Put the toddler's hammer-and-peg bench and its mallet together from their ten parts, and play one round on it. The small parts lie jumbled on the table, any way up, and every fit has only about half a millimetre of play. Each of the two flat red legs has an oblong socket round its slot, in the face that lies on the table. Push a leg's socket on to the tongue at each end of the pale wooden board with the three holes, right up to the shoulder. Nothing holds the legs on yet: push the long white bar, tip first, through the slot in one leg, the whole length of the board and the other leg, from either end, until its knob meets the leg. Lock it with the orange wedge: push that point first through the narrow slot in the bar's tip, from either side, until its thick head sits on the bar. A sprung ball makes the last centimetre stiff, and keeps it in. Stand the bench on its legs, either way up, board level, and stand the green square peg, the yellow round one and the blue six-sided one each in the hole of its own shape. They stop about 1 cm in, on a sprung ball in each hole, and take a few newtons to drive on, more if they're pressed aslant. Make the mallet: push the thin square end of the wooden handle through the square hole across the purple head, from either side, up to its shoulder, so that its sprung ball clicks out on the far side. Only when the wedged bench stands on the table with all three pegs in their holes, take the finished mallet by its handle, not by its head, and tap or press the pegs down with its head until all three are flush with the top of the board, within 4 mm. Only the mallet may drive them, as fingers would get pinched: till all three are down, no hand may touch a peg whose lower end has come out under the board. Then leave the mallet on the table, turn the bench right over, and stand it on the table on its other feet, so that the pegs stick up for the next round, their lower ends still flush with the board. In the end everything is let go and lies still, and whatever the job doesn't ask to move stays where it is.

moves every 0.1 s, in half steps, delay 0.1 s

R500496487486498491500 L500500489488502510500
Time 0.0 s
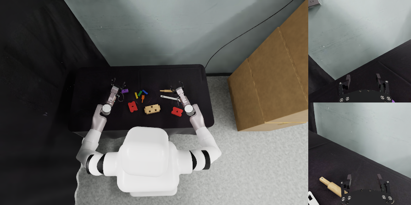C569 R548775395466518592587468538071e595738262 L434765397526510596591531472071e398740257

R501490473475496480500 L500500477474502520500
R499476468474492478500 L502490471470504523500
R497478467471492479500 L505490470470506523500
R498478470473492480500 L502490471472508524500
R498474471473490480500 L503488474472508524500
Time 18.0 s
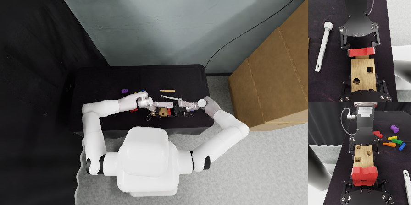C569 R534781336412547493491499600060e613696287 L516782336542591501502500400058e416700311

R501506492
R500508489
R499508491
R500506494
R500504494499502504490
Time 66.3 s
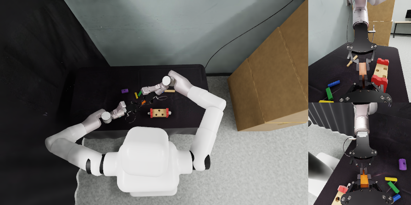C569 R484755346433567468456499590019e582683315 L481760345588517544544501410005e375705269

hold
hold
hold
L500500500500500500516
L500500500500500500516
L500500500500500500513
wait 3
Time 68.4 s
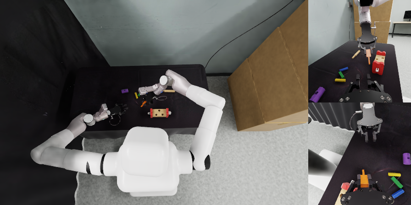C569 R486757345443575468460508591019e579679316 L450758340589517543544500410019e370694256

R505510491497506478490 L425502502
R507510488497506473490 L454502503
R507512486496506469490 L483502505
R505512485499508468490
R507514486499510468490
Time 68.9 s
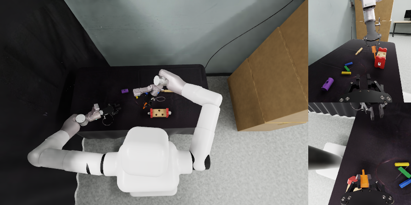C569 R488760342461587470470519594019e573674318 L441758340588517544544501410019e369693254

R507514486499510468490
R507514486501510468490
R507512488503510467490
R509512488503510467490
R509514488503510467490
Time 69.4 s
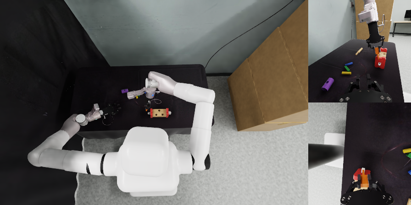C569 R490763338486595473487525596019e563669320 L441758340588517544544501410019e369693254

R510516491505510468490
R509520493503506480490
R510520497503502492490
R513522500
R510518497
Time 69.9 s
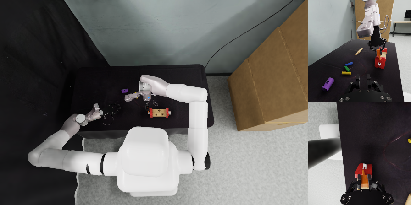C569 R492767337499597477495523597019e556669320 L441758340588517544544501410019e369693254

R509518499
R509516499499502497490
R511516500
R508514501
R504510499
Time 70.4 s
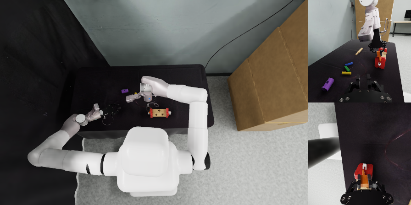C569 R494770337499597476497524597019e556670321 L441758340588517544544501410019e369693254

R504506501e494494500
R504504501e494494500
R503502503
hold
hold
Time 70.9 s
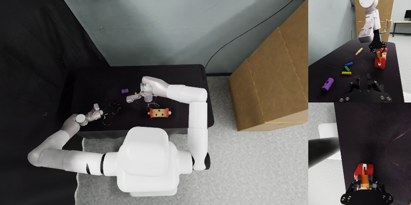C569 R494771337500597476497524597019e556670321 L441758340588517544544501410019e369693254

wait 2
R502510501
R500516500
R501516498
R500512500
R500508500
R500508500
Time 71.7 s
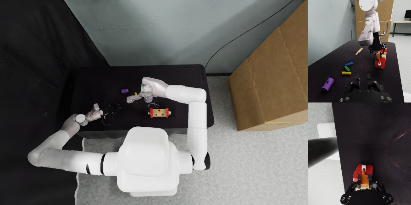C569 R494774337500597476497524597019e555672321 L441758340588517544544501410019e369693254

R501506503
R501504503
R501502503
R501502503504500499490
R501504498515500499490
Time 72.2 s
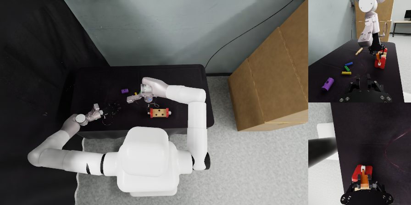C569 R494775338500597477497523597019e556672321 L441758340588517544544501410019e369693254

R501504492525500501490
R501504492521498501490
R503506491518498502490
R504510489521500501490e516498497
R502510488517500500490e507492498
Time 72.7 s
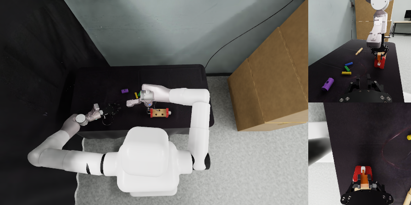C569 R494776336498600497497503600019e561673321 L441758340588517544544501410019e369693254

R503504491507498498490
R503502492
R501500496
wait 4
R500510500500502500490
R499518502503504499490
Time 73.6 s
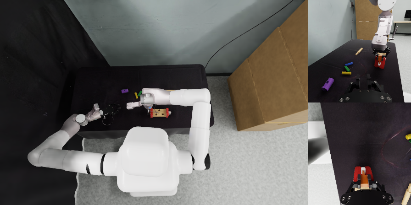C569 R494777335499600500497500600019e561672321 L441758340588517544544501410019e369693254

R497516501
R498512499e481482500
R497512501e477474500
R502512505
R502514505
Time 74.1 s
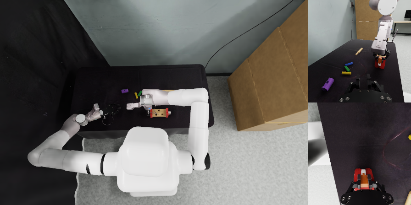C569 R494780335499600501498499600019e558671321 L441758340588517544544501410019e369693254

R503516503
R503512503e487490500
R503506503e487488500
R503506503
R503506503
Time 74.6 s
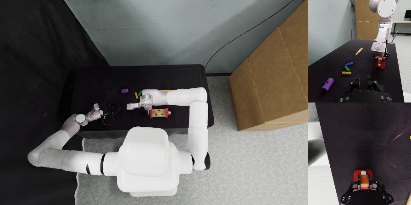C569 R494782335499600500498500600019e557670321 L441758340588517544544501410019e369693255

R503506503
R503506503
R503506503
R503506503
R503506503
R503506503
R503506503
R503506503
R503506503
R503506503
R503506503
R503506503
R504502501 L516512521490494509500
R502498501499500502490 L532526541481488518500
R502498501499500502516 L545520551480486520500
R502500501500500500516 L545518551479486522500
R482476496502500501513 L544516548480486520500
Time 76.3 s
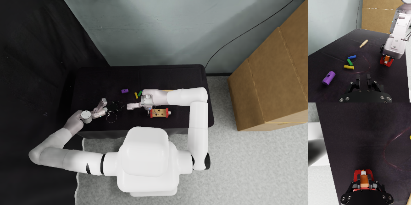C569 R494782335499600500498500600030e557669320 L447766349579538548555494416019e370694258

R462454493e472464494 L542514547482486519500
R461456496e470462494 L531508532490492511500
R500456494 L528506529492492510500
R530450481 L523514532488488515500
R537442475 L533510533486490514500
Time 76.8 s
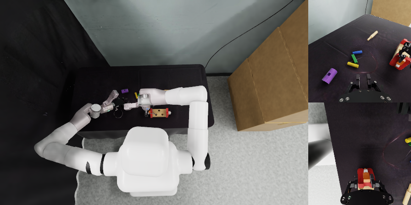C569 R493771331499600500498500600033e556662319 L454771358566555550565491424019e372696265

R520464486e516454485 L522502523494494506500
R528490480e514464486 L521504525495494509500
R551508470 L521516531488488515500
R557512459 L532512535489488513500
R545530465 L531512537489488513500
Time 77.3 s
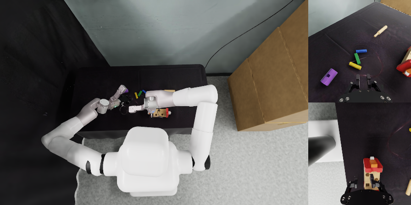C569 R503769324499600501498499600033e564656316 L460774365555567550572491432019e376699275

R537548473e518518502 L528514536488488515500
R536560472e514530507 L531512537491488514500
R523536483 L519504524495492509500
R507514492 L521508525492490510500
L519514535491486514500e544526544
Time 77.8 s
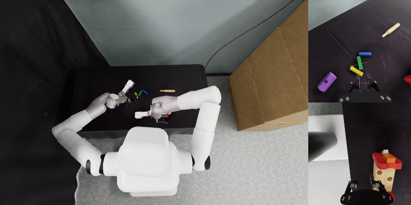C569 R509778319499600501498499600033e569659317 L464779372541577548581494441019e384703286

L530512534491490514500e549528546
L519508518494494506500
L516508514496494505500
L509510516495492509500
L516508514495494507500
